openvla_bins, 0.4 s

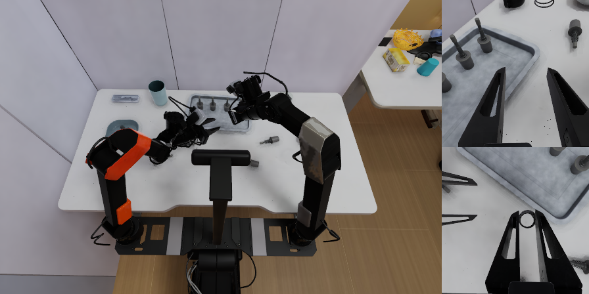R 52 -127 856, -37 -10 93, 84 -46 28, 14. L -20 -88 893, 81 -31 49, 51 79 -34, 36. Camera 873, 2 -49 -87

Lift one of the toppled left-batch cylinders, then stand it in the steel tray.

174 140 135 126 133 139 0 111 136 135 118 85 166 129
